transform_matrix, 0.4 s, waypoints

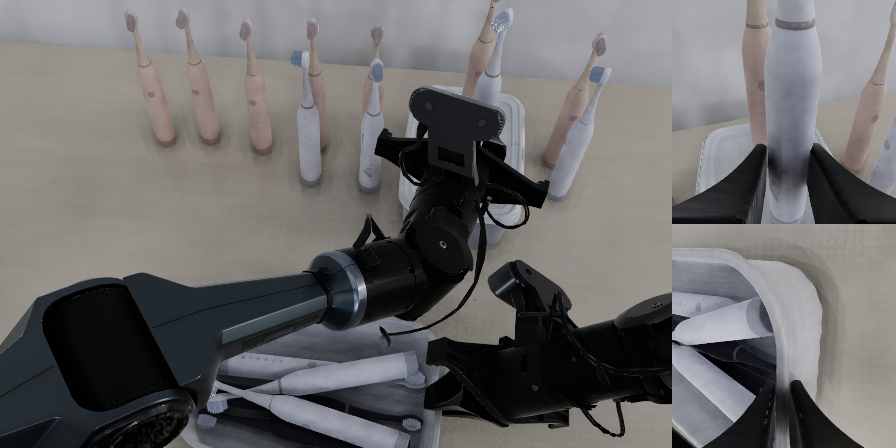R 243 -116 66, 5 64 -77, -6 -77 -64, 6. L 494 -136 152, 91 -26 -31, -28 -96 -4, 23. Camera -3 -40 727, 54 5 -84, 9 -100 0
right matrix: 0.997 -0.060 0.051 0.243 -0.078 -0.766 0.638 -0.116 0.001 -0.640 -0.768 0.066; gripper: 0.006
left matrix: 0.291 -0.281 0.915 0.494 -0.122 -0.959 -0.256 -0.136 0.949 -0.037 -0.314 0.152; gripper: 0.023

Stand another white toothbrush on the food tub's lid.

right matrix: 0.997 -0.059 0.050 0.243 -0.078 -0.766 0.638 -0.116 0.000 -0.640 -0.768 0.066; gripper: 0.001
left matrix: 0.297 -0.287 0.911 0.511 -0.124 -0.957 -0.261 -0.137 0.947 -0.035 -0.320 0.129; gripper: 0.010
